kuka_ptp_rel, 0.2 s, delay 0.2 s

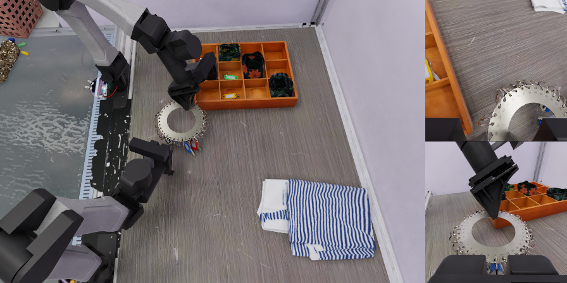R joints 53 87 17 59 -13 -3, 195 12 70, 40 90 -20, 91 -40 1, 1. L joints -24 74 47 -30 10 -6, 248 155 82, 41 -38 -83, -41 -89 21, 26. Camera 291 -361 832, 3 45 -89, 100 -7 0

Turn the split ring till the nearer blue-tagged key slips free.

R: PTP_REL {A1 -0.10, A2 2.43, A3 -0.47, A4 3.00, A5 -0.21, A6 0.39}
R: GRIP(0.0)
L: PTP_REL {A1 0.06, A2 0.11, A3 0.20, A4 0.11, A5 0.07, A6 -0.02}
L: GRIP(0.0)
